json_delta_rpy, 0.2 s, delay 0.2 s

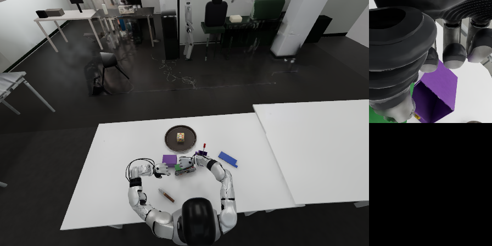R 373 35 95, 51 11 -85, 20 -98 -1, 25, tips -7 -81 131, -8 -119 131, 4 -79 86, 19 -84 84, 33 -87 74. L 285 167 121, -1 -1 -100, 26 -97 1, 33, tips -13 74 135, -14 120 134, -1 79 85, 14 83 83, 28 83 77. Camera -73 42 1062, 64 -2 -77, -6 -100 -2

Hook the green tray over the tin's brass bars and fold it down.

{"right": {"position": {"x": 1.6, "y": 0.8, "z": -6.8}, "rotation": {"roll": 0.0, "pitch": 0.1, "yaw": -0.1}, "grip": 0.42}, "left": {"grip": 0.41}}
